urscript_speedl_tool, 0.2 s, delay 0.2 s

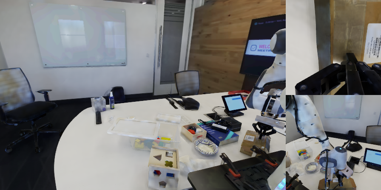R 821 590 795, -1 100 0, -72 0 69, 0. Camera 670, 1 35 94, 100 -2 0

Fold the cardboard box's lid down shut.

speedl(in_tool([0.000, -0.002, -0.002, 0.00, 0.00, 0.00]), a=5)
rq_move(255)
